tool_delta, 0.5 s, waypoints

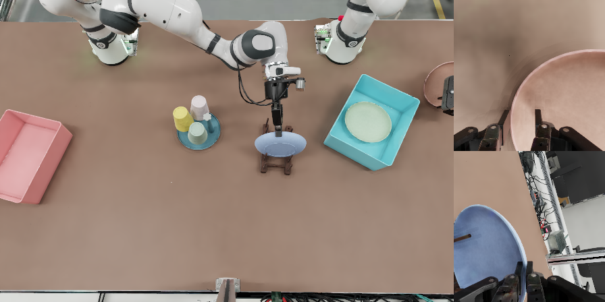R 161 839 371, 6 43 -90, -26 -86 -43, 6. L 886 1006 579, 5 94 34, 12 -34 93, 31. Camera 1032, -1 94 34, 100 2 0

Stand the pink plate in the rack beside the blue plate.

R500499498500500500526 L501502501500500500499
